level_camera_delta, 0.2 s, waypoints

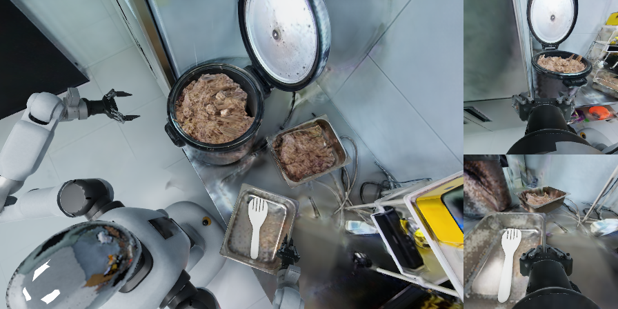R 248 1148 -49, 21 68 70, 96 0 -28, 14. L -380 930 462, 76 56 34, 42 -2 -91, 102. Camera 1219, 0 96 27, 100 0 0

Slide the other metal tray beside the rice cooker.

R475500545500479500486
